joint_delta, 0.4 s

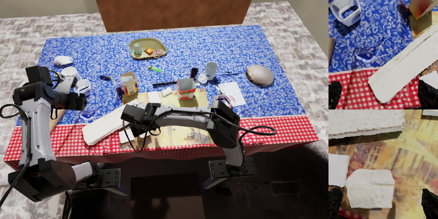R joints 67 114 89 -49 16 43, 212 76 85, 36 13 -92, 36 -93 1, 93. L joints 16 71 75 -68 11 22, 277 354 230, 46 -7 -88, -17 -99 -1, 90. Camera -150 2 871, 49 -2 -87, -8 -100 -2

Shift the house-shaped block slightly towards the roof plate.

R507524496532499502501 L500500500500500500501
